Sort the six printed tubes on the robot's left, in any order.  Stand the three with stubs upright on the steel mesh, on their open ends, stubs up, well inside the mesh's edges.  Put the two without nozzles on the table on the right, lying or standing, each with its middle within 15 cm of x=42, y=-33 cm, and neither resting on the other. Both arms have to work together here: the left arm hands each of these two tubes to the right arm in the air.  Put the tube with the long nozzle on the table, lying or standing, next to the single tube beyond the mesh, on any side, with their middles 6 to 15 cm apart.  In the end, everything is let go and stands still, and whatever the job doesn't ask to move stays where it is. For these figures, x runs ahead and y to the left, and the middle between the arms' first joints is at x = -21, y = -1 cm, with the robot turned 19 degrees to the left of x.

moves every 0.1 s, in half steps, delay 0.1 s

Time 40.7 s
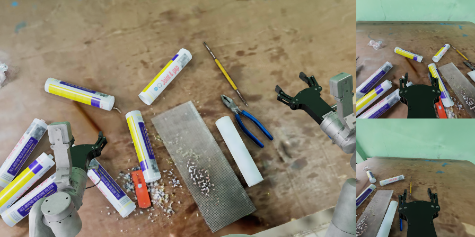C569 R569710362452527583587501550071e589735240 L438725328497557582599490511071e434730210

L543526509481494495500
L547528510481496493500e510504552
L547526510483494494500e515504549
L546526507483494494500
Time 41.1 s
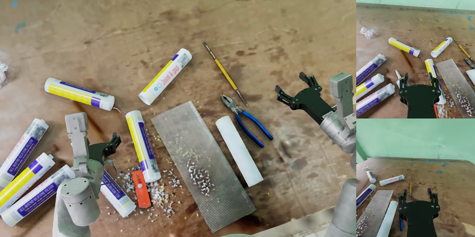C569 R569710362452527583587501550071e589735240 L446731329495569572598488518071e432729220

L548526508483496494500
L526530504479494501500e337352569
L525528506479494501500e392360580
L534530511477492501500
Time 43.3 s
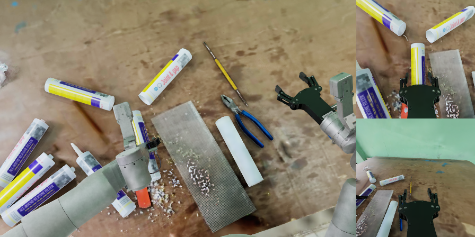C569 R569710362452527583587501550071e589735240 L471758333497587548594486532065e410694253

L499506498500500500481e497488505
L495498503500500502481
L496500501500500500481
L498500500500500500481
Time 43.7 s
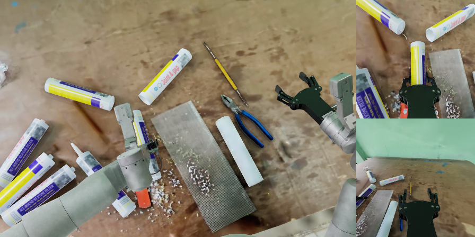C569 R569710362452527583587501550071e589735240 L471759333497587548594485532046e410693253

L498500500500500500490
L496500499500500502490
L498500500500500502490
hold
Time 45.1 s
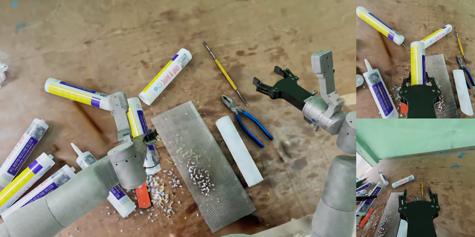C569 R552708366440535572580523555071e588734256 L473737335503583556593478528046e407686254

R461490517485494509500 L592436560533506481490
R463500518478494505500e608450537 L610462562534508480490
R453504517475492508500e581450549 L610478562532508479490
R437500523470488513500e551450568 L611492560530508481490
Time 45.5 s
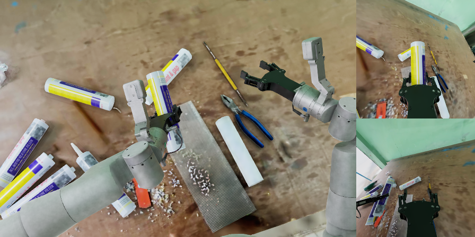C569 R543706369433535565574536556071e598729263 L492724348516565575590459516046e413688260

R426494531469488517500e519454581 L612494563530508481490
R439486530481492512500 L609498560529506482490
R451484525490494508500 L602498556527506484490
R469488511495496505500 L579500540515504489490
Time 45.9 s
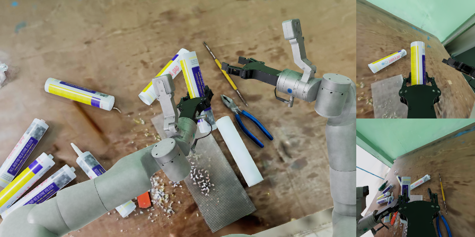C569 R530705374425539554566553553071e602722274 L514721361527543586584446500046e425695268

R489494503e525480508 L553502527505502495490e550526516
Re533482502 L525498514e526518504
R507506504 L507502504
hold
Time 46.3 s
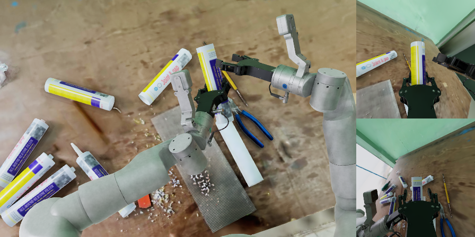C569 R527704374424539552564555553071e603719277 L524721366530538587582443496046e434700271

hold
hold
R488510507
R472520514498502500500
R459528517
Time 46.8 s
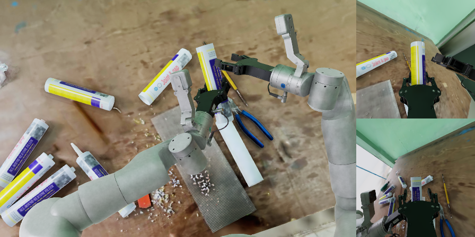C569 R526706376425540552565555553071e603719278 L523721366530538587582443496046e434700271

R454528520e508484516
R461524515e521478515
R480520514
R484512508500502498490
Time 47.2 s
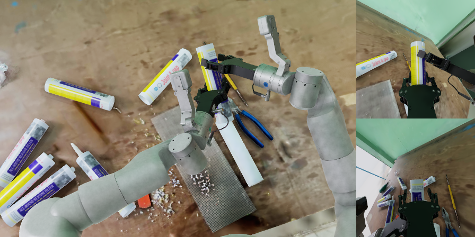C569 R518711379425540552565555552071e603717280 L523721366530538587582443496046e434700271

R486508507500502500490
R489504501500500502481e513488505
R494500501500498500481e517486504
R504502501500500498481
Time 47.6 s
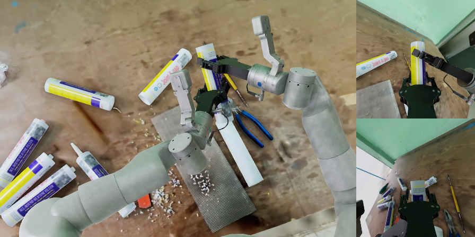C569 R515712380424539553565556551058e603716281 L523721366530538587582443496046e434700271

R502500500500500500481
R500500500500500500481
R500500500500500500481
R500500498500500500490
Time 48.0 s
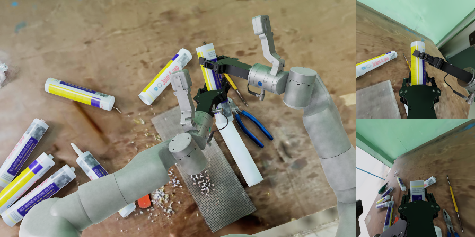C569 R516713380425540553566555552045e604715281 L523721366530538587582443496046e434700271

R500500498500500500490 L500500498500500500526
R500500500500500500490 L500498498500500500526
L500500500500500500520
L500500500500500500505
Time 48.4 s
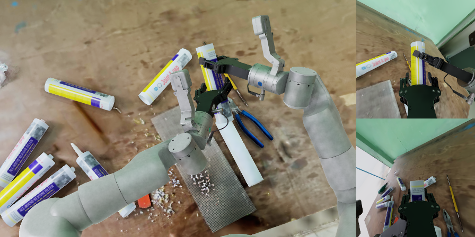C569 R516713380425540553566555552045e604715281 L523721366530538587582443496066e434700271

hold
hold
L492488484
L484478471
R506500499 L466470461
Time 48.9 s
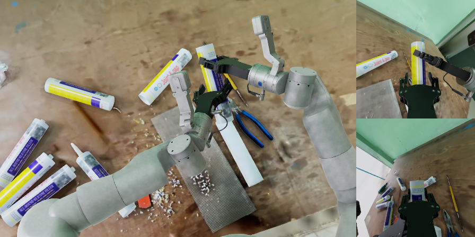C569 R516713380425540553566555552045e605715281 L522720364530538587582443496070e432699270

R514502501e525484498 L449470457
R552510507e550472490 L414490473494488501500
R588518511501500496490 L389510491487476503500
R625526519497500481490 L381522506481468503500e474510471
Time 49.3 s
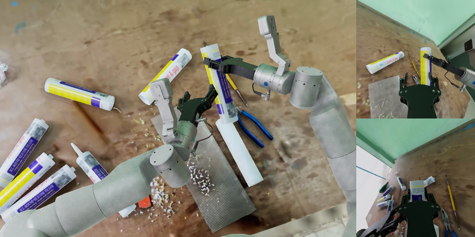C569 R522713380424539552564555553045e610711281 L509717358525541588583444503070e423698265

R641530520493498469490 L384528512477464502500e490512481
R650522525494498466490 L387534515475462502500
R649522522492496465490 L384536521476460504500
R647520522492496465490e550410508 L385534523478460505500
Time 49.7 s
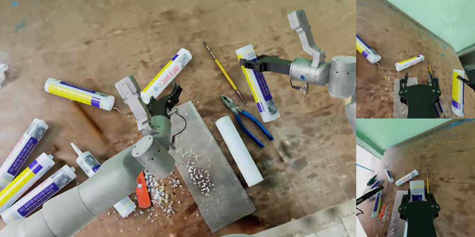C569 R548720383432556547573544553045e622700280 L485723360501556583579449533070e420698261

R649516524494498466490e539412510 L387534524476462504500
R650520525495498464490 L391532523476462504500
R647524524494498466490 L389532524478460505500
R635540521494496468490 L391534525476460504500
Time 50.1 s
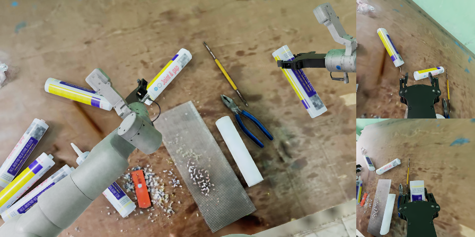C569 R577726387447574541580528554045e628685282 L461731364477569569567460562070e420695264

R625554520494496468490 L387530524476462504500
R599578516493496471490 L382522527480462507500
R571594513494496476490 L385528523478460507500
R537592507495498486490 L391530523478464507500
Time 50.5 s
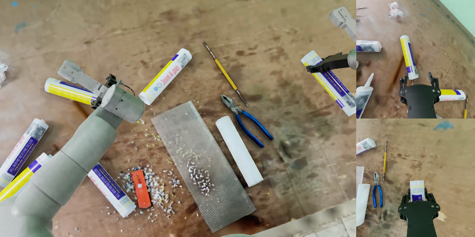C569 R601740390464586536582512555045e627680286 L438739368459578547547474585070e423684271

R514580503 L395526524482470506500
R504562499 L424524516489482503500
R501550496 L450516510496492501500
R499534498 L480506505
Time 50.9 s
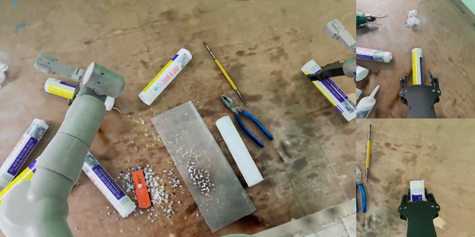C569 R605754391467588535583509556045e623684288 L419744372449581530532486594070e431681277

R497526497 L496502501
R496514499 L504500501e506510499
R498506500 L506500501e506510499
L506506499
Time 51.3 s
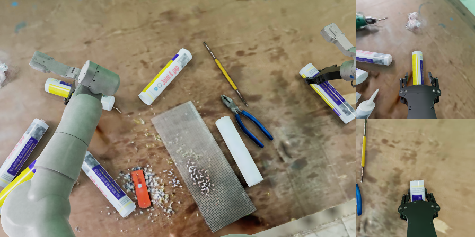C569 R605758391467588534583510556045e622685289 L417744373449581530531485594070e431682277

L504504499
L504502499
hold
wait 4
R500500500500500498526 L505516503
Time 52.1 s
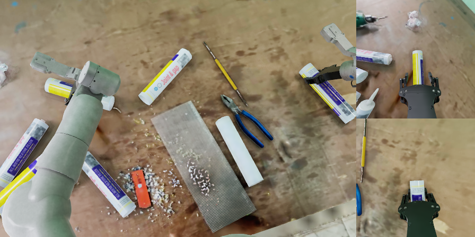C569 R605758391467588534583510556045e622685289 L417745373449581529531486594070e432683277

R500500500500500498526 L507534506
R500500498500500500520 L505546505
R500500498500500500505 L501550504500498500500
R504474501 L501542504
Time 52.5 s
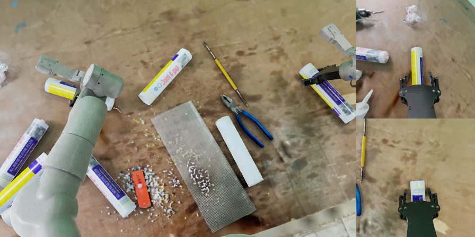C569 R605758391467588534582509556069e622685289 L419750374450581530532485594070e434685278

R506450501 L500534502
R511414507 L500522502500498502490
R511394507 L498518500498498501490
R510404509 L500510502500500500481
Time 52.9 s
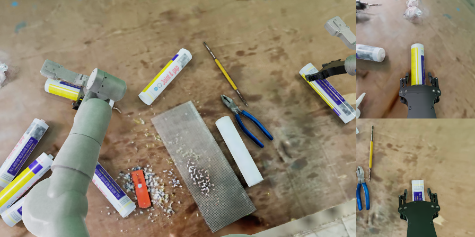C569 R605747390467588533582510556070e624682289 L419757375449581529530486594065e439687279

R508430508 L498504500500500500481
R505466503 L498500500500500500481
R503486503 L496500499500500500481
R504498499 L496500499500500500481
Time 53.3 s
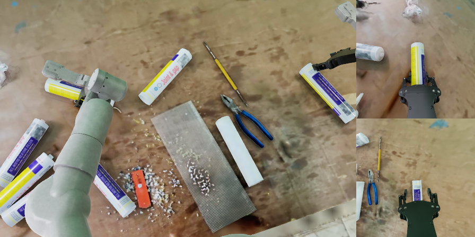C569 R606736392467588534582509556070e625677289 L419758375449581529531486594046e440688280

L496500499500500500490
L496500499500500500490
L496500499500500500490
hold
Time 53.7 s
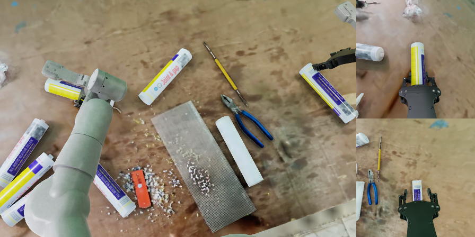C569 R606736392467588534582509556070e625677289 L419758375450581529531486594046e440688279

hold
hold
hold
hold
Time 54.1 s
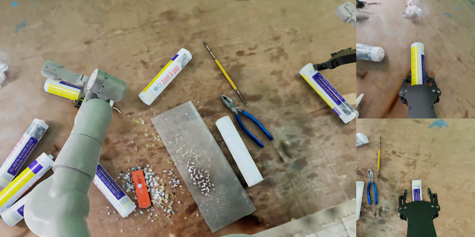C569 R606736392467588534582509556070e625677288 L419758375449581529531486594046e439687279

hold
R480492497500500502500 L499478498
R463486493501500504500 L497458495
R428472484504502516500 L501418494504502501490
R405466477506504524500 L509388490504504501490
R394464472507504529500 L537382491515516499490
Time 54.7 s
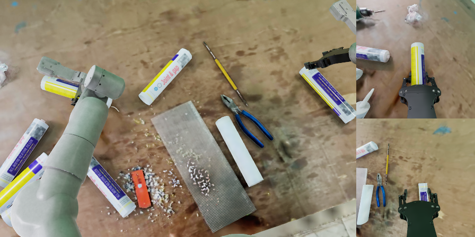C569 R598732391463586536583513555070e627678287 L419751373449581529531486594046e434685278

R392468469505504530500 L566390492525528498490
R391468467505502530500 L592418488527536500490
R386466468507502531500 L610438490527536500490
R383468467506504532500 L622464491525536498490
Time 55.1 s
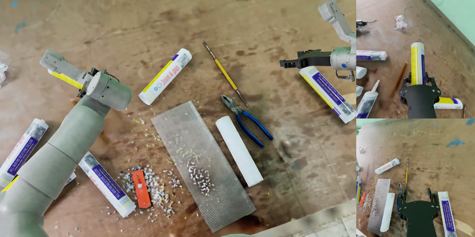C569 R576722386447573543580527553070e630684281 L431730371456576547546473585046e420677271

R379468466506504534500 L624480491525536498490
R377468465506502534500e494534484 L628492490525536498490
R376464467506502534500e493530488 L630496491525536498490
R386466470505504528500 L630498491525536498490
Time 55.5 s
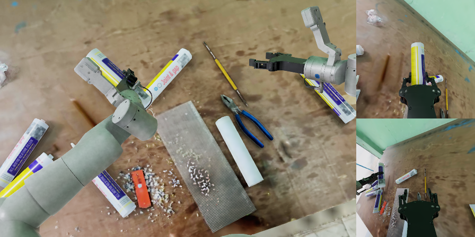C569 R549712380431553549572545553070e628694277 L459723369475564573567457561046e418680269

R386462470507504531500 L632498489525536498490
R411472476503500519500 L634498490525536498490
R440482483500498508500 L634498490525536498490
R471488493 L632498489523536498490
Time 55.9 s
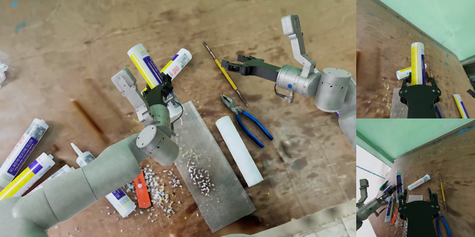C569 R530706375425540552566554553070e624701277 L486722368496548588578447532046e421684270

R486492497 L632498489523536498490
L628496490523532499490e543544511
L622500491521528499490e549548510
L593504492511516499490
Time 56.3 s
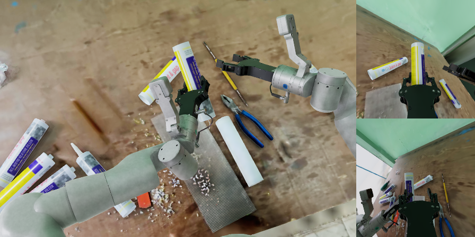C569 R528704374424540552565554553070e623701278 L512721366519532593583444503046e428690272

L563502495502506499490
L531496499
L510496500
hold
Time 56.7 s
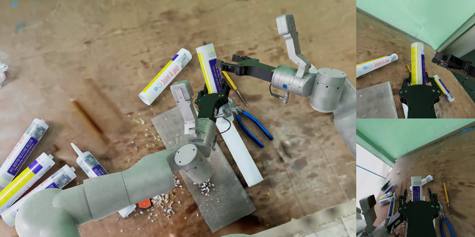C569 R528704374424540552565554553070e622702278 L523721365524529592582443496046e435694275

hold
R486512507
R472522514
R459528517
R456528518498500501500
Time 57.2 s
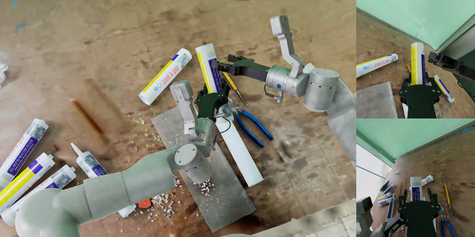C569 R524708376424540552565554553070e620703279 L523721365524529593582443497046e435694275

R461522515
R470516513
R481512510500500500490
R486510507500500500490
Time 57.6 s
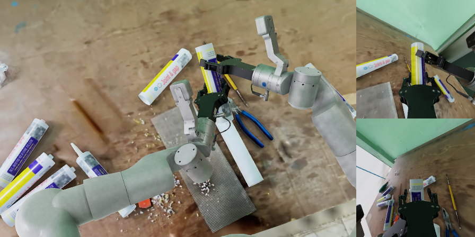C569 R517712379424540552565555552069e614706283 L523721365524529593582443497046e435694275

R493504504500500500481
R496500501500500500481
R500500500500500500481
R500500500500500500481
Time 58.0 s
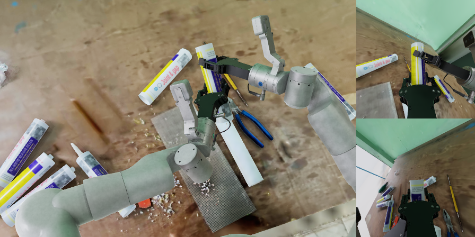C569 R516713380424540552565555552049e613707284 L523721365524529593582443497046e435694275

R502500500500500500481
R500500500500500500481
R500500500500500500490
R502500500500500500490 L500500498500500500526
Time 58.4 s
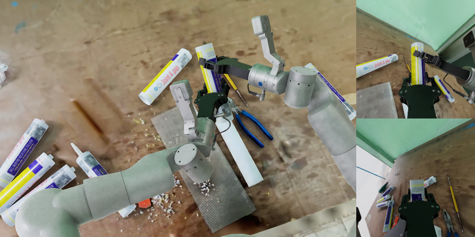C569 R516713380424540552565555552045e613707284 L523721365524529593582443497046e435694275

R502500500500500500490 L500500498500500500526
L500500498500500500520
L500500498500500500505
hold
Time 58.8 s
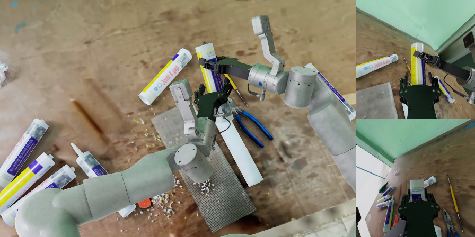C569 R516713380424540552565555552045e613707284 L523721365524529593582443497070e435694275

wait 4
L492490484
L483478467
R506502499 L455476441500500502500
R513504499 L433480422497498503500
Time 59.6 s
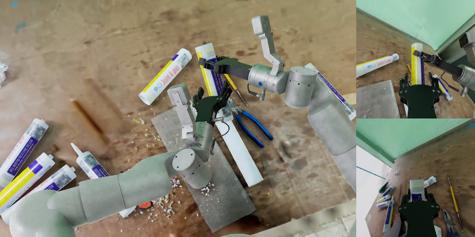C569 R516713380424540552565555552045e614707283 L520718360524529593582443497070e431693273

R548512499 L408504415484488508500
R579518497501500496490 L399520417472480512500e443494455
R615530500497500479490 L395532423468476515500e453498457
R632534498492496465490 L395540425466476514500
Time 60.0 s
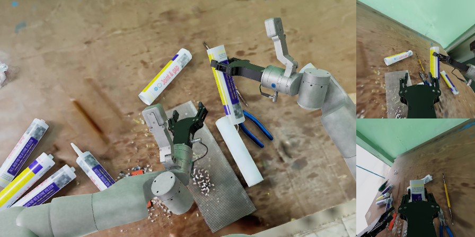C569 R527716379425542550565554553045e619703280 L501720343511543589585450514070e418688265

R640528500492496459490 L394542429467476517500
R640526502492496457490 L393540432467476517500
R636534501492496459490 L385528441472476522500
R633538502492496459490 L385534439470476519500e488384491
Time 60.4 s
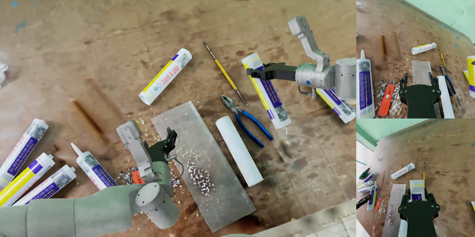C569 R553723378438565544576537553045e628692277 L480730328491566575585466540070e411672263

R624554500492496459490 L388536437470476519500
R614566499494496459490 L388536437469474517500
R591586498493494463490 L393540434469476515500
R568596498491496469490 L396538437471478516500
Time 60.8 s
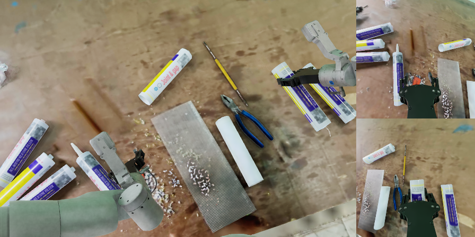C569 R578736377458583537582516555045e632684277 L458739314470579554579488560070e408656260

R535586500496498483490 L420530449481486510500
R510572500 L444518470493492504500
R505558497 L471510483
R503548495e497502503 L491504494
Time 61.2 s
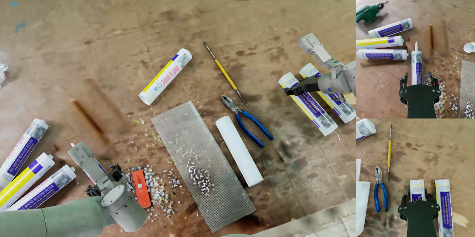C569 R585752377467588535583509556045e631685278 L444745305461582542573500568070e405653254

R499532498e497498505
R500520500
R500508502
R498506500
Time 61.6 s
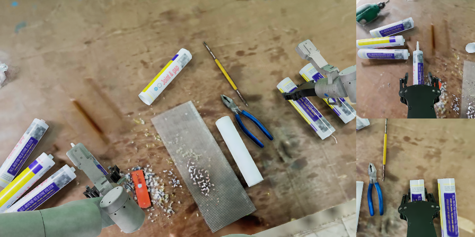C569 R586758377467588535583509556045e631686278 L443745304461582542573500568070e404654253

R498504500
hold
hold
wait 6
R500500500498500500526 L501516502
